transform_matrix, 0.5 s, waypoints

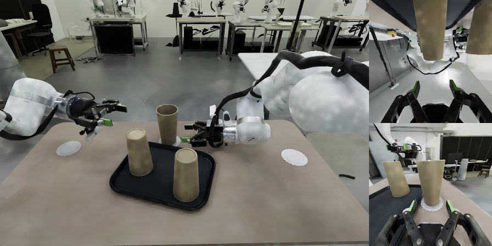R 614 -30 52, 16 98 -11, 99 -16 0, 87. L 479 173 226, -30 -96 -1, 96 -30 0, 87. Camera -85 -31 577, 83 -1 -56, -1 -100 0
right matrix: 0.021 0.987 0.158 0.614 0.105 -0.159 0.982 -0.030 0.994 -0.004 -0.107 0.052; gripper: 0.087
left matrix: -0.001 0.955 -0.296 0.479 0.013 -0.296 -0.955 0.173 -1.000 -0.004 -0.012 0.226; gripper: 0.087

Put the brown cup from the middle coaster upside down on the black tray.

right matrix: 0.020 0.987 0.159 0.624 0.106 -0.160 0.981 0.030 0.994 -0.003 -0.108 0.038
left matrix: 0.002 0.955 -0.297 0.479 0.015 -0.297 -0.955 0.173 -1.000 -0.003 -0.015 0.226
